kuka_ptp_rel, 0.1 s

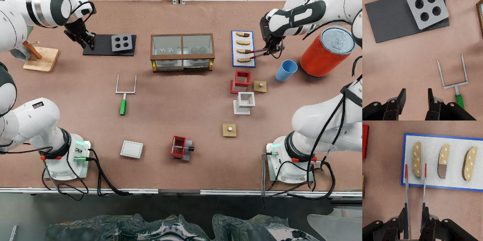R joints -19 17 23 -130 -4 145 -86, 533 -474 91, 0 7 -100, 100 6 0, 34. L joints 34 -22 -49 -141 -19 123 14, 427 416 241, 0 0 -100, -25 -97 0, 41. Camera -234 -27 1034, 36 1 -93, 1 -100 -1

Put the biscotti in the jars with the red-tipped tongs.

R: GRIP(33.0)
L: GRIP(39.9)
